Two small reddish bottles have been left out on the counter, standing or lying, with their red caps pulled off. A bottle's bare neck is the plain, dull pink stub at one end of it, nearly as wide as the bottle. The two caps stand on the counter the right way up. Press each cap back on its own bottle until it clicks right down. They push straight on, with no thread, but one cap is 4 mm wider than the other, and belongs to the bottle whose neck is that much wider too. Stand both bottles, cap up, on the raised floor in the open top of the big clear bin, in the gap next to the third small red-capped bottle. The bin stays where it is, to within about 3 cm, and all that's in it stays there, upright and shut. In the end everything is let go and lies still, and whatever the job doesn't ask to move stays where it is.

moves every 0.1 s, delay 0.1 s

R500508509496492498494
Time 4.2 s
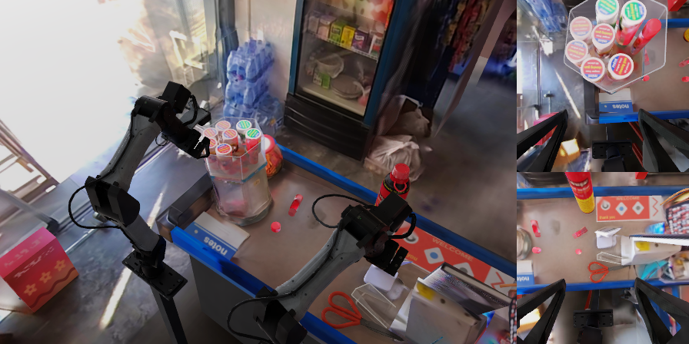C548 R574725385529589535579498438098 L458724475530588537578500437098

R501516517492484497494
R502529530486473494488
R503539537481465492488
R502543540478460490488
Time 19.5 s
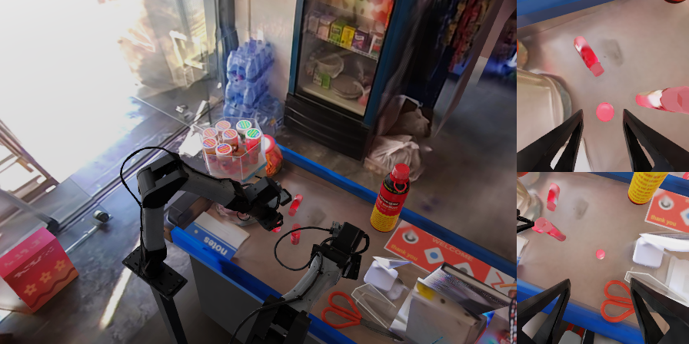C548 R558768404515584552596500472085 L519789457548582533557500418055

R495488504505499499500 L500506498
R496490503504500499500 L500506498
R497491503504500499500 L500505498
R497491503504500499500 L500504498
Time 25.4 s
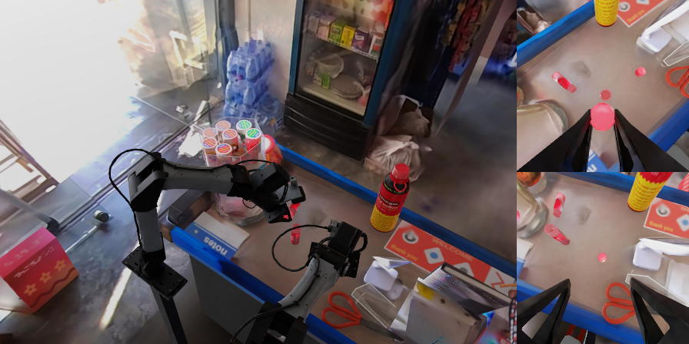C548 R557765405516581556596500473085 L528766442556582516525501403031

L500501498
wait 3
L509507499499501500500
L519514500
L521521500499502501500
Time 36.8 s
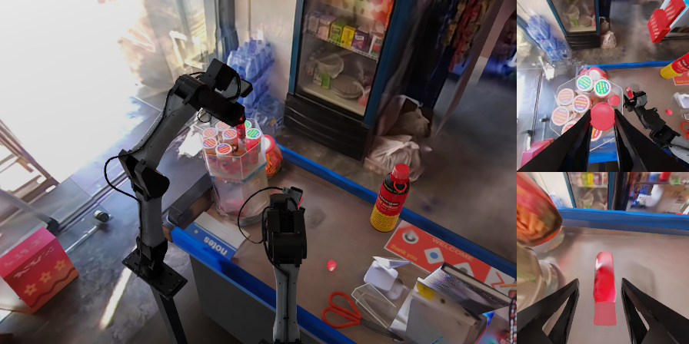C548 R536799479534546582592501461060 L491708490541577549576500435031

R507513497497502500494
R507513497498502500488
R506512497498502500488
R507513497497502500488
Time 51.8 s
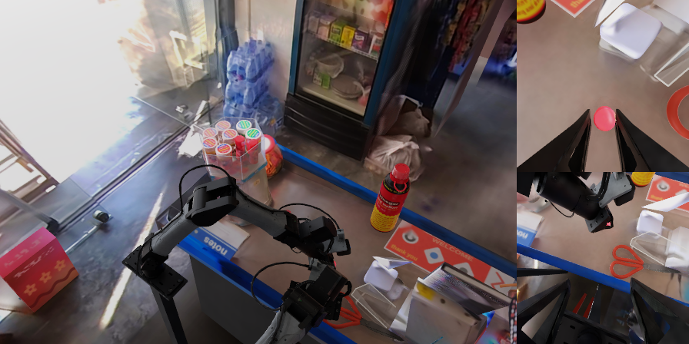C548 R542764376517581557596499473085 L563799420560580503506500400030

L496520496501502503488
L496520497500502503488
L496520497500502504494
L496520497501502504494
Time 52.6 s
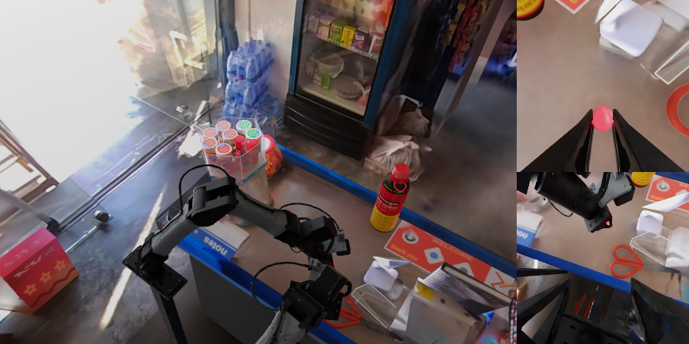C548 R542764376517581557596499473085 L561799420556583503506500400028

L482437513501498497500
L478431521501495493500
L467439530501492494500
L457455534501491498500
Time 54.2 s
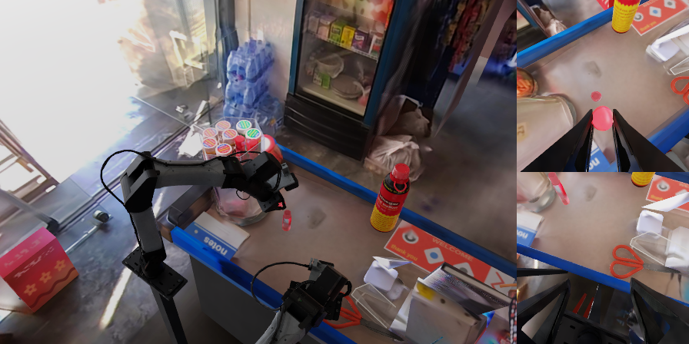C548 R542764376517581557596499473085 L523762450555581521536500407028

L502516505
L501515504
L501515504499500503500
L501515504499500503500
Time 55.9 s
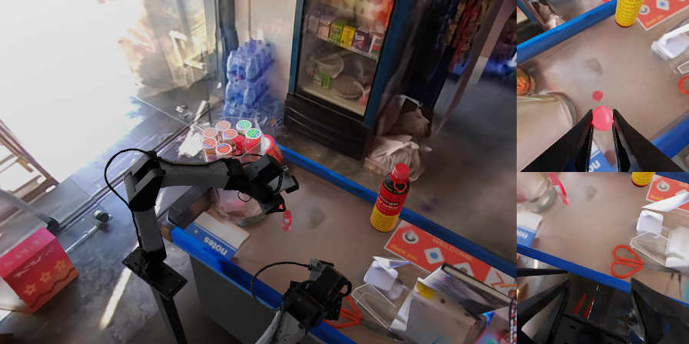C548 R542764376517581557596499473085 L523765451554582521537500407028

L500504501
L501504500
L500504500
L501504500
L501504500
L501503500
L501503500
L501503500
L501503500
L501503500
L501503501
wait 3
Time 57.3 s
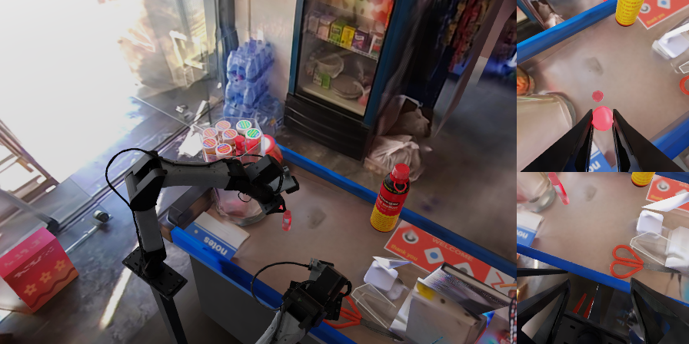C548 R542764376517581557596499473085 L523766451554582521537500407028

hold
L507507507501499500500
L514513514500498500500
L515520517
L516517517500497500500
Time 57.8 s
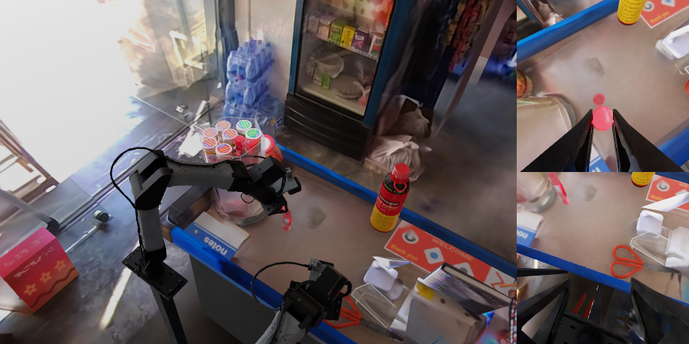C548 R542764376517581557596499473085 L526773454551583521538500408028

L514510511
L511507506501499497500
L506506503
L502509501
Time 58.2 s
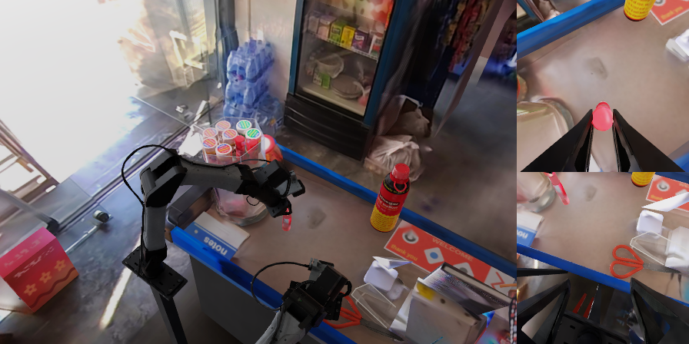C548 R542764376517581557596499473085 L530776457553581523539500408028

L499512500
L498514500
L497513500
L496512499499500502500
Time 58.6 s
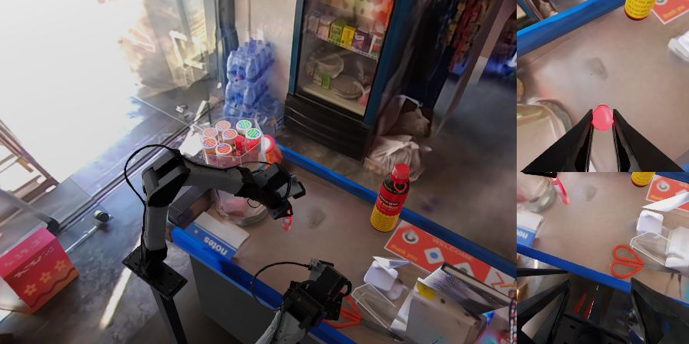C548 R542764376517581557596499473085 L530779457554581523539500408028

L491520497498500506500
L488527495497500508500
L482537493496500511500
L476547491494500515500
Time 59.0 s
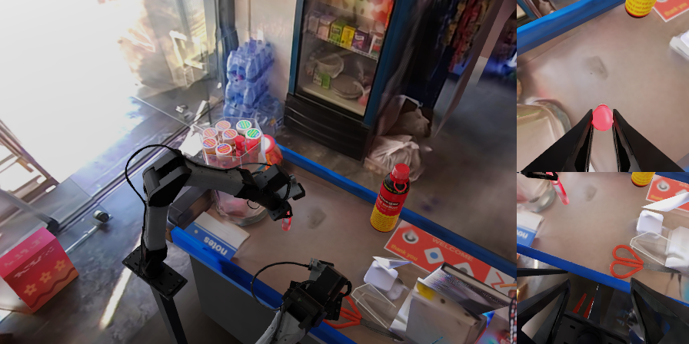C548 R542764376517581557596499473085 L530781457554581523539500408028

L473553489493500517500
L470557488493500519500
L468560487492500519500
L465561486492499520500
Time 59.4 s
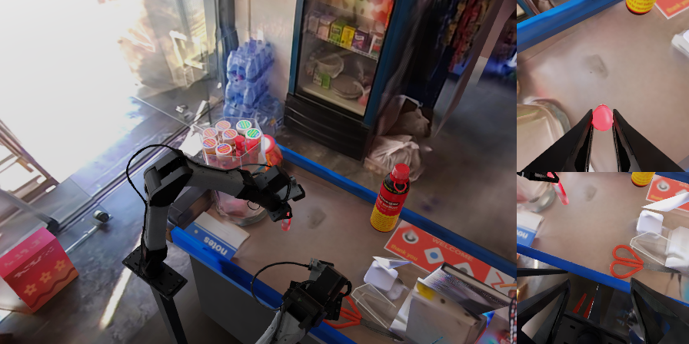C548 R542764376517581557596499473085 L529782457553582523539500408028

L464566485492499521500
L463569485492500521500
L459572483491500522500
L455577481490500525500
L449583479489500528500
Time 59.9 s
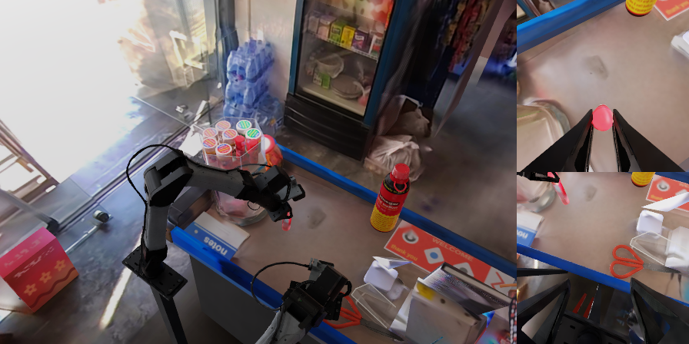C548 R542764376517581557596499473085 L530782457554581523539500408028

L444589477488500530500
L463562485492500521500
L481535492495500511500
L492514497498500505500
L501498501500499499500
hold
L498502499
L498503499
L498503499
L498503499
L498503499
L498503499
L498503499
L498502499
L498502499
L498502499
L498502499
L498502499
L498502499
L498502499
L498502499
L498502499
L498502499
L498502499
L498502499
L498488499
L498474499
L498450500
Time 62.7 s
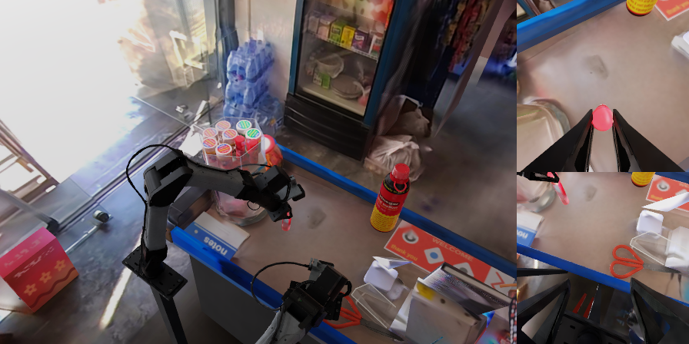C548 R542764376517581557596499473085 L529782457552583522540500408028

L503427504503500496500
L506405509506497489500
L507388514509495483500
L499387515509493482500
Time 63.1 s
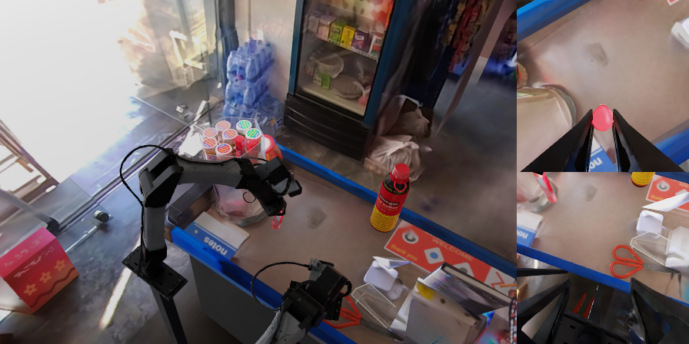C548 R542764376517581557596499473085 L523768455544588520541500409028

L493393516509491483500
L489398515509491484500
L488399515509491485500
L486398514509491485500
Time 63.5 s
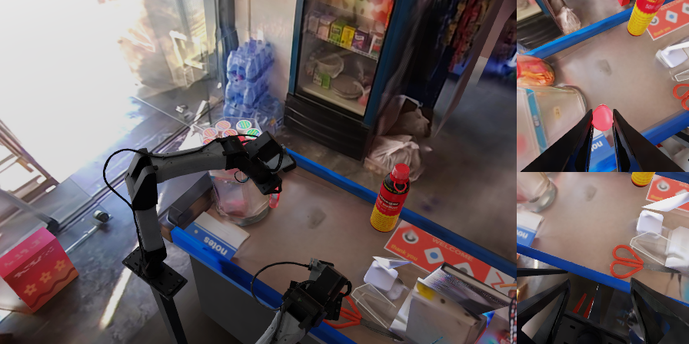C548 R542764376517581557596499473085 L518747457547584526547500412028

L484397514510490484500
L482398512510490484500
L479399512510490485500
L470413517509491486500
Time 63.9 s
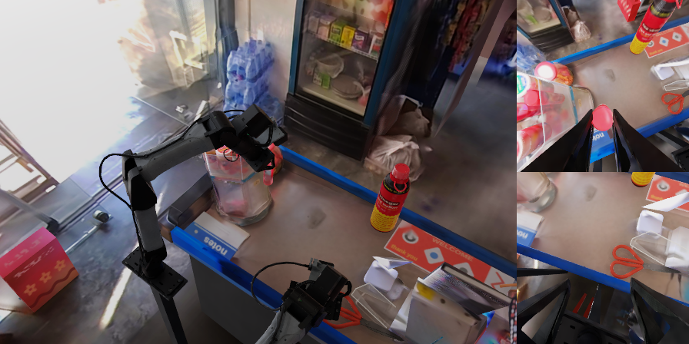C548 R542764376517581557596499473085 L511718460550579535556501417028

L463432524508491488500
L461466535504495495500
L465485539502501498500
L475494532502507499500
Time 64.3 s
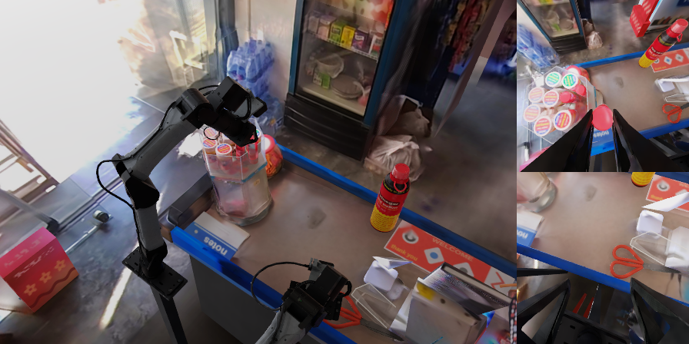C548 R542764376517581557596499473085 L497707472547577543567500426028

L485496522502510499500
L494497511502511499500
L498496507502509499500
L501494502503508499500
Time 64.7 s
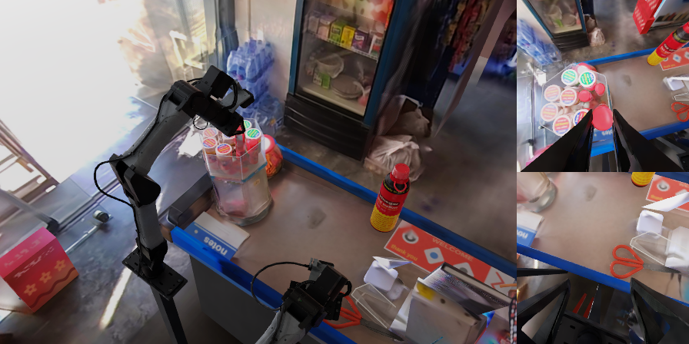C548 R542764376517581557596499473085 L491709479548578540564500423028

L501492501503506498500
L501490500503505497500
L501490500503504497500
L502490499503504498500
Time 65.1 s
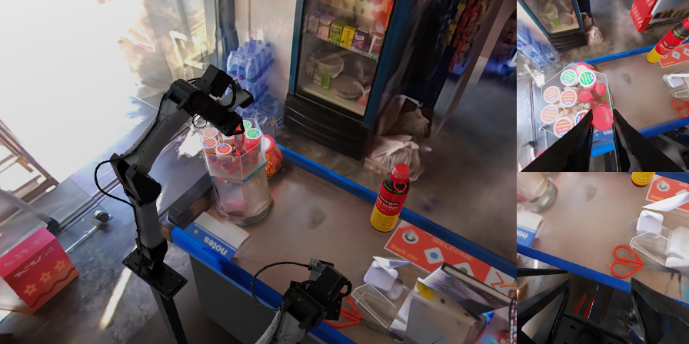C548 R542764376517581557596499473085 L491710480549579538563499422028

L502490499504504498500
L502489500504504497500
L502488500504503497500
L502488500504503497500
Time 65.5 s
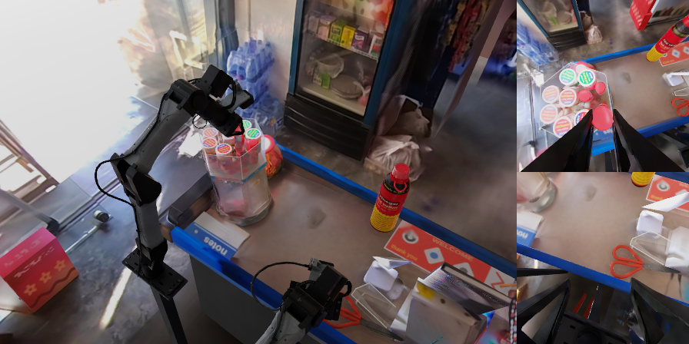C548 R542764376517581557596499473085 L491710480548579537562499422028

L502487500504503497500
L502487500504503497500
L502487500504503497500
L502487500505503497500
L502486500505503496500
L502487500504503497500
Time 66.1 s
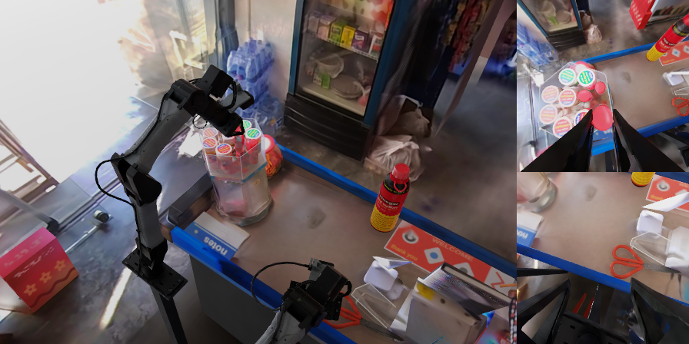C548 R542764376517581557596499473085 L491711480548579537561499421028

L502487500504502496500
L502486500504502496500
L501487500504502497500
L501487500504502497500
L501486500504502497500
L501486500504502496500
L501486501504501496500
L501486501504502496500
L501486500505502497500
L502486500505502497500
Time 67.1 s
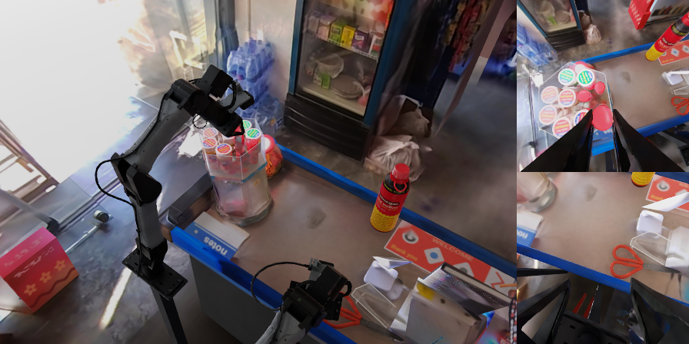C548 R542764376517581557596499473085 L491711480549579536561499421028

L502486500505501497500
L502486500505501497500
L502490502504509498500
L502494505503516499500
L503500506502526501500
L506504505502535502500
L509510503504532500500
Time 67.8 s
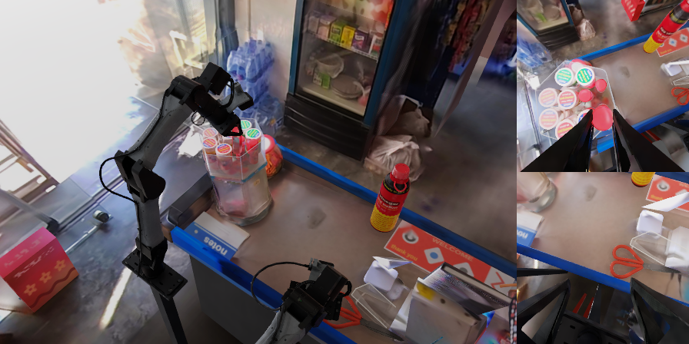C548 R542764376517581557596499473085 L490714482549583527551498414028

L512514502506527497500
L509520498506520496500
L505522495505516496500
L501512493505512496500
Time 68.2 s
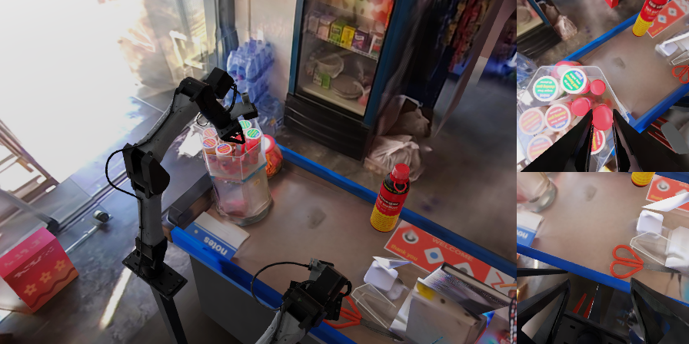C548 R542764376517581557596499473085 L492728484551585512528497404028

L500503493506509495500
L501498495506506494500
L501498495506504494500
L501495496505503495500
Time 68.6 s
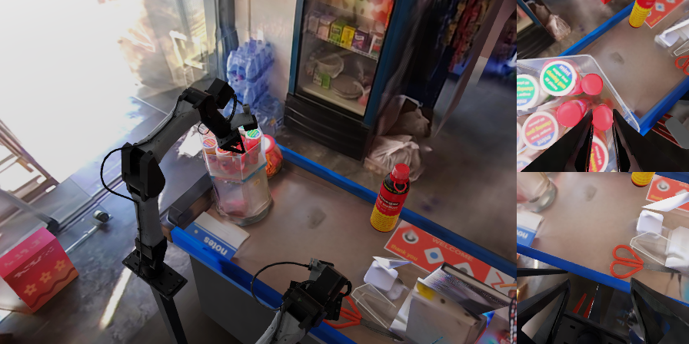C548 R542764376517581557596499473085 L492734484552585510523498403028

L501498496504503497500
L501498497503502497500
L501500497502502498500
L501500498
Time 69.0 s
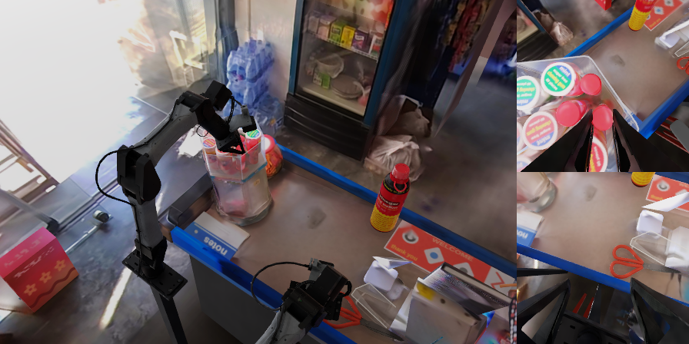C548 R542764376517581557596499473085 L492734483555583513523500403028

L501499498
L501499498
L501499498
L501499498
L501499498
L501499498
L501499498
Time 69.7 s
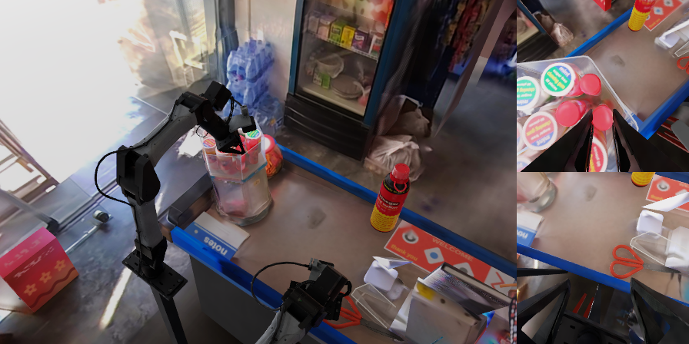C548 R542764376517581557596499473085 L492734483555582513522501402028

hold
hold
L501499499500501499514
L501499499500500499507
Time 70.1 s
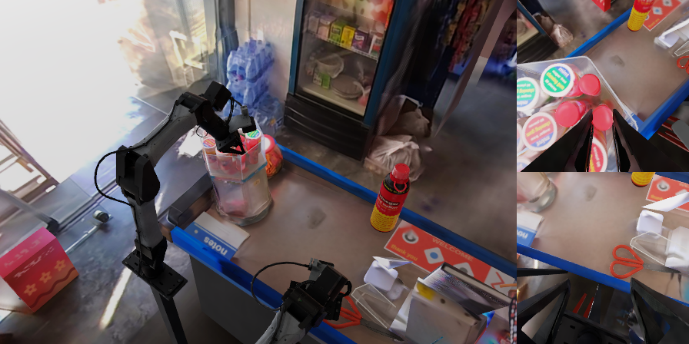C548 R542764376517581557596499473085 L492734483555582512521500402032

L501498500
L501494501
L502493502
L502492502
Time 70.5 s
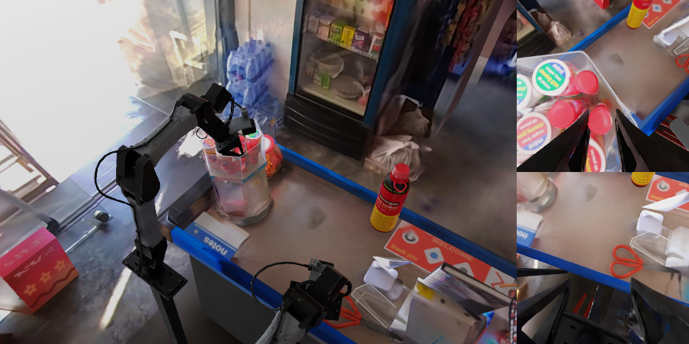C548 R542764376517581557596499473085 L492736482555583511521499402035

L502492502
L503481503
L504470504
L504450504503500498500
L503437504504500497500
L491445492505500496535
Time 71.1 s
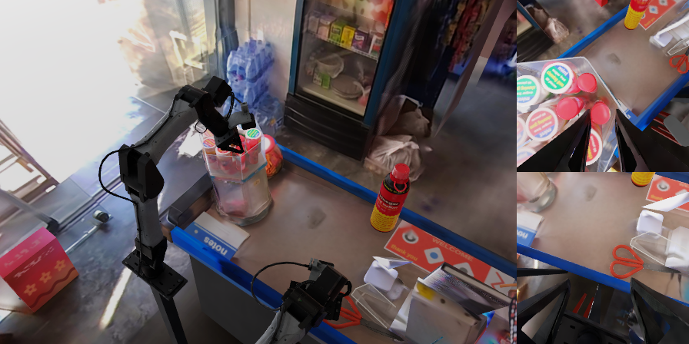C548 R542764376517581557596499473085 L491728481553584508521497402035

L480460481506500496535
L472475473505500497516
L469478469506500496500
L474484473505500496500
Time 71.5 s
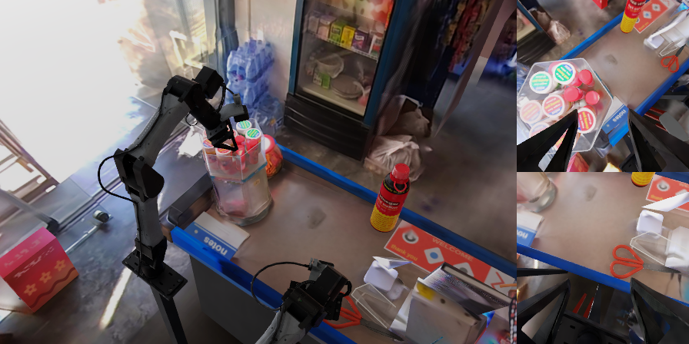C548 R542764376517581557596499473085 L484718474554584510521498402069

L480489480503501497500
L488493488
L492494491
L495493493
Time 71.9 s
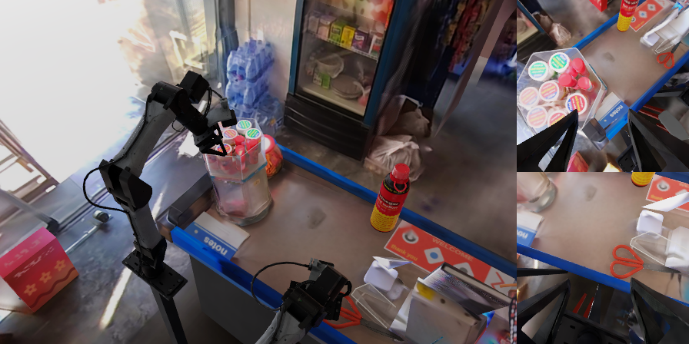C548 R542764376517581557596499473085 L479717469555583511521499402069

L495491494503500498500
L496490495503500498500
L496491496503500498500
L497491497
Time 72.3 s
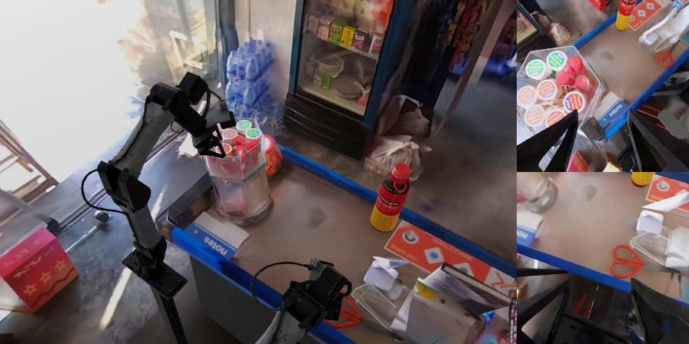C548 R542764376517581557596499473085 L478717468555583511520499402069

L497491498
L498491498
L498491498502499498500
L498491497
L498491497
L498491497
L498491498
L498491498
L498491498
L498492498
L498491498
L498492499
L499492499
L499492499
L499492499
L499492499
L499492499
L499492499
L499492499
L499493499
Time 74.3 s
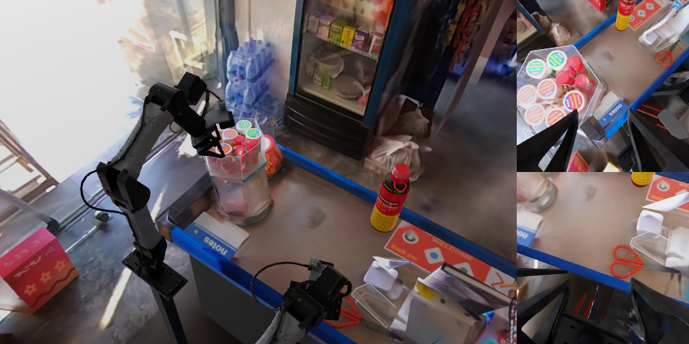C548 R542764376517581557596499473085 L478717467555583511520499402069

L500494500
L500496500
L500497501
L500497501
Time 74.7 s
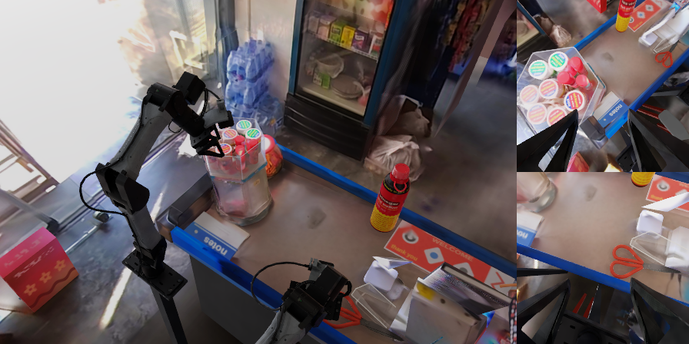C548 R542764376517581557596499473085 L477716467556582512520500402069

L500497501
L501498501
L501498501
L501498501
L501498501
L501498501
L501498501
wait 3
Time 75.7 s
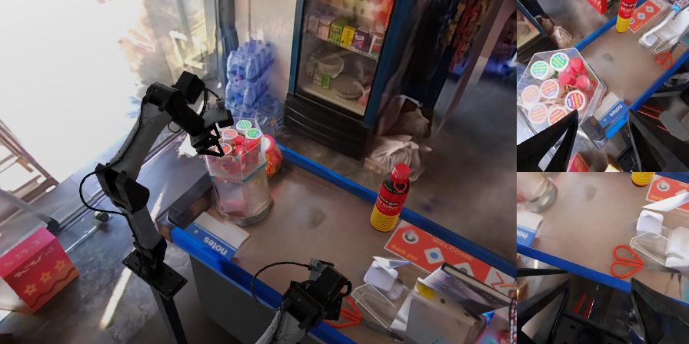C548 R542764376517581557596499473085 L477715467556582512521500402069

done
